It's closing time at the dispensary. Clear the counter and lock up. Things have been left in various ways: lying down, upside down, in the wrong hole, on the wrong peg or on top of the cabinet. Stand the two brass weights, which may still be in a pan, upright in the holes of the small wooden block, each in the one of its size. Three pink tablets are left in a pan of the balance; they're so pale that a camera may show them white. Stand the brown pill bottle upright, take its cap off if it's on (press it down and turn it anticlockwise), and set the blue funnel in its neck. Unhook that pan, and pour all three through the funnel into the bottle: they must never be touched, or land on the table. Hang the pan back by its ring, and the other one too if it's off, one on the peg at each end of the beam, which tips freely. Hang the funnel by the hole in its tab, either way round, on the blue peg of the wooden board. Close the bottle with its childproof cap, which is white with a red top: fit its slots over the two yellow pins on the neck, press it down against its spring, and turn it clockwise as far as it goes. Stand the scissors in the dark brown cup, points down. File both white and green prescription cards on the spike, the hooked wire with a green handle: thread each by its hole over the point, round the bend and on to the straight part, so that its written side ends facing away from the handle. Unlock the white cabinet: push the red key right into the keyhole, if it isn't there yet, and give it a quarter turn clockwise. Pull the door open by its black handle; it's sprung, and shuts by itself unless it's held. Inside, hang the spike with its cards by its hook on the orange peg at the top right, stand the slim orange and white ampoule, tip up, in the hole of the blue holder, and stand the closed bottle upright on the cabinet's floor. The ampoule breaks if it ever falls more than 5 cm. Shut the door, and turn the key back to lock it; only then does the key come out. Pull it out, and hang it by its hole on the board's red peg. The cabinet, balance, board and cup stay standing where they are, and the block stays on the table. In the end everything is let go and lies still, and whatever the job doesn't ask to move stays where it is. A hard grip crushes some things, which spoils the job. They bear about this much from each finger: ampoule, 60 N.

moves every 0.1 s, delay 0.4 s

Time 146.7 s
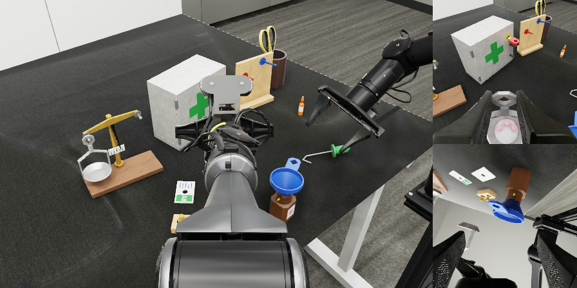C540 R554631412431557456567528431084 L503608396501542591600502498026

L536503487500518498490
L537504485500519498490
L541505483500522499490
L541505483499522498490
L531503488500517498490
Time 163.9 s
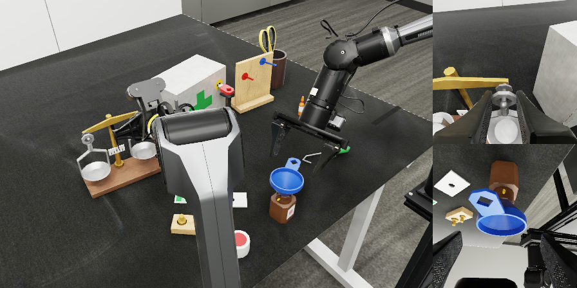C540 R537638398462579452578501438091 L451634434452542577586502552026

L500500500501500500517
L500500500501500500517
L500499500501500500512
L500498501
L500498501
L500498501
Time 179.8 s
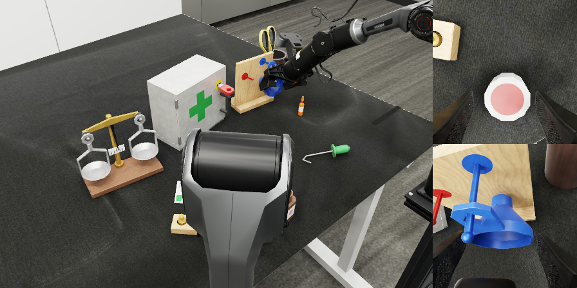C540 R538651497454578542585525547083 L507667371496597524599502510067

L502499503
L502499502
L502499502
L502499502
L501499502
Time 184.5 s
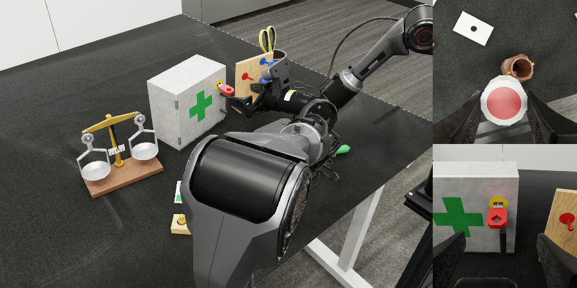C540 R512638468425522562564501577083 L529642383496591542590485542046

R500497500
R500497500
R500497500
R500497500
R500498500
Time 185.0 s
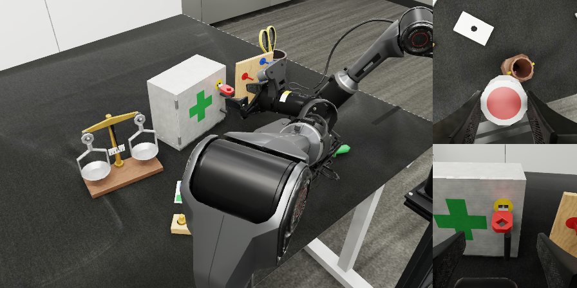C540 R510638468424521562563500578083 L529642383495591542590485542046

hold
hold
hold
L500507506502499499490
L500514512505499498490
L502518516507499497490
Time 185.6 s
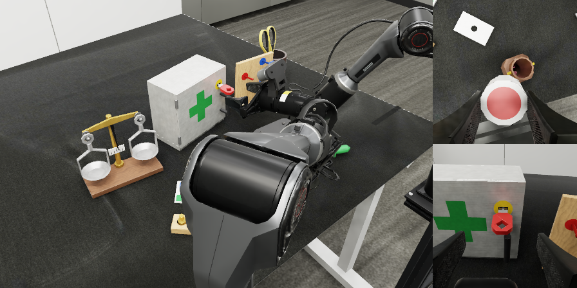C540 R510638468424519563564500577083 L529642383495591542590485542046

L504519517507500497490
L503515514506500497490
L502511511504500498490
L502505510503500498490
L503500511503500498490
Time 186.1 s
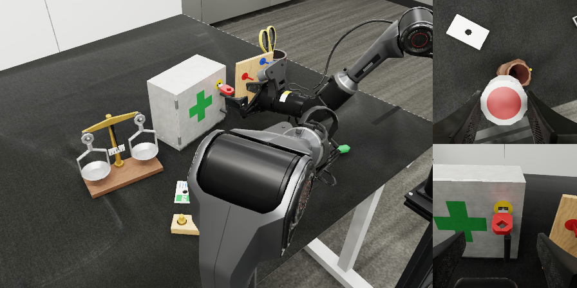C540 R510638468424519563564500577083 L530646386496589546589482541046

L503499510
L502498509
L501500507
L501500506500500499490
L499502503498499500490
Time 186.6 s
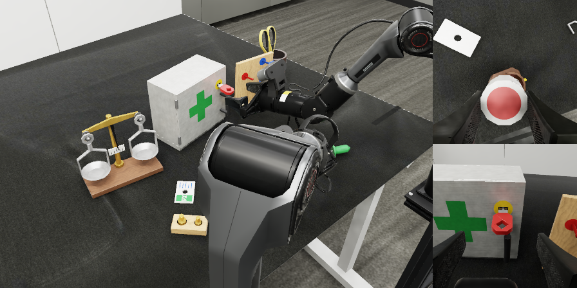C540 R510638468424519563564500577083 L532649391498586551589479540046

L497503500496498501490
L496504498492498502490
L497503498489499503490
L499503498488500503490
L500503498487500503490
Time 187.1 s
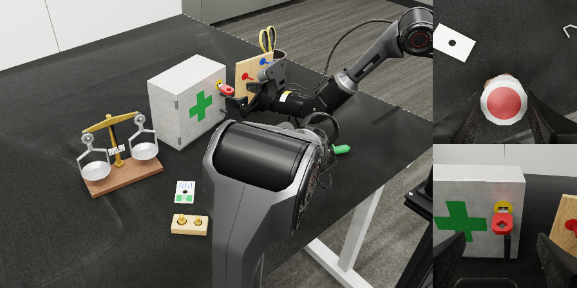C540 R510638468424519563564500577083 L532649393498586551589478540046

L499503498487500503490
L499503499486500503490
L499503499486500503490
L500504499487500503490
L500504498489499502490
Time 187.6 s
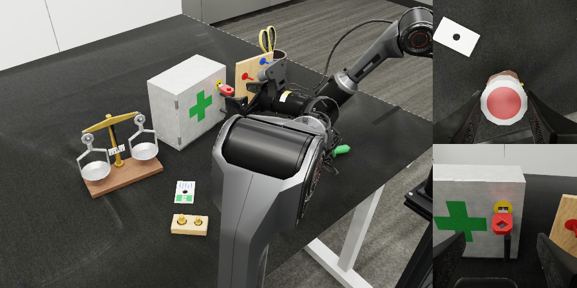C540 R510638468424519563564500577083 L532650393494592538590488543046

L499504498492499501490
L500505499495500499490
L501507500
L500509499
L499509498
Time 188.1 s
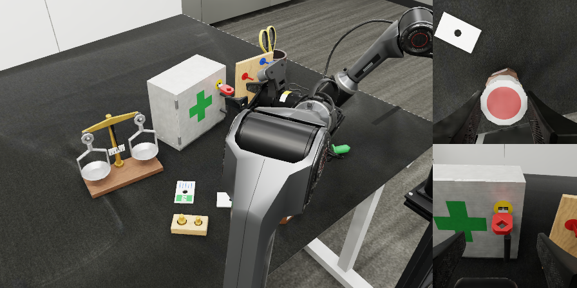C540 R510638468424519563564500577083 L533651394489597523590500543046

L499508497
L499504500501499500490
L500501503502500500490
L500501503
L499501502
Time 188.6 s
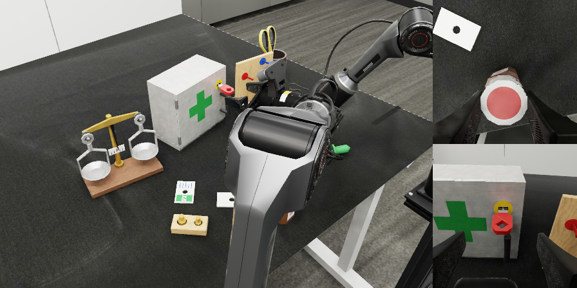C540 R510638468424519563564500577083 L533653394489597521590501543046

L499501502
L500501502
L500501502
L499501502
L499501501
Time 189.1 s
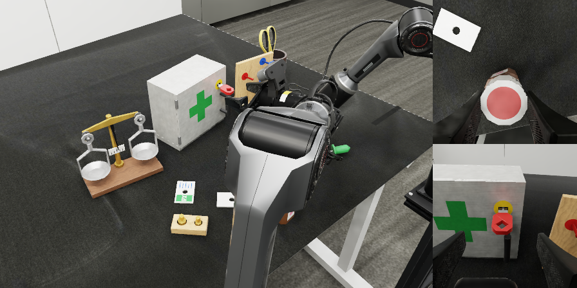C540 R510638468424519563564500577083 L533653394489597522590500543046

hold
hold
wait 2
L498508495497499501490
L497515490495499501490
L498514491495499501490
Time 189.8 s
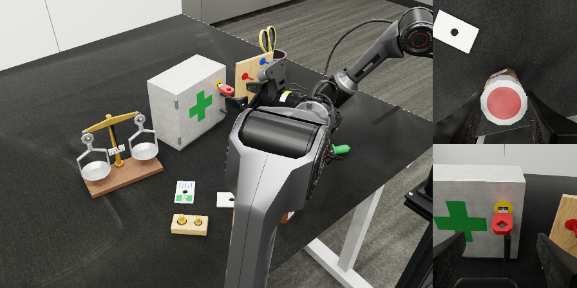C540 R510638468424519563564500577083 L533653395490597523590500543046

L498511492496500501490
L499507493497504500490
L500503493497508499490
L500503493497514499490
L499504494497518499490
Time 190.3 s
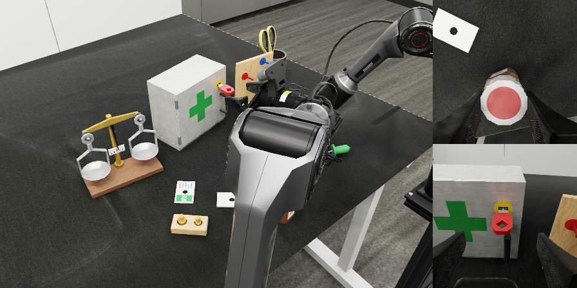C540 R510638468424519563564500577083 L533654394490597523590500543046

L500504494498521500490
L500504494498522500490
L500504494498523500490
L500504494498523500490
L500504494498523500490
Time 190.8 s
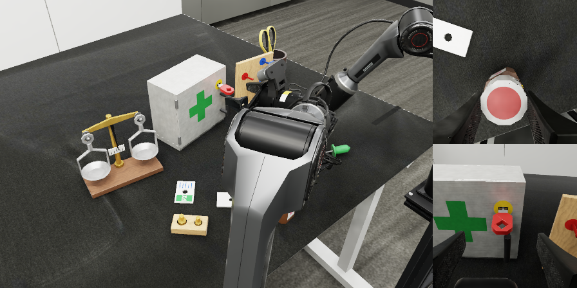C540 R510638468424519563564500577083 L533654394494597524597499525046

L500504494498523500490
L500504494498524500490
L500504495498524500490
L500504495498524500490
L501503495498523500490
